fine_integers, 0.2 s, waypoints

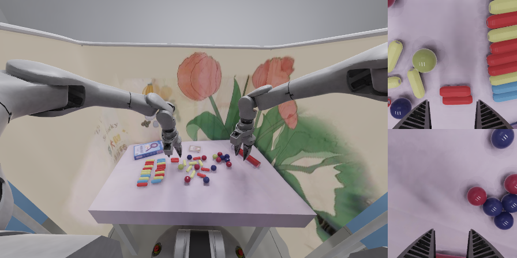R 432 -242 103, 10 -12 -99, 78 63 0, 43. L 456 160 69, 30 0 -95, -1 100 0, 60. Base. Camera -122 25 579, 88 2 -48, 3 -100 1
43160,-24190,10325,12891,27090,-934,4272,45640,15958,6884,-90,28373,53,5973,0,0,0

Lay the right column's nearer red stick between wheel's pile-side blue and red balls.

43185,-24230,10363,12877,27107,-923,4269,45681,15942,6377,-200,28357,84,5966,-5,9,4
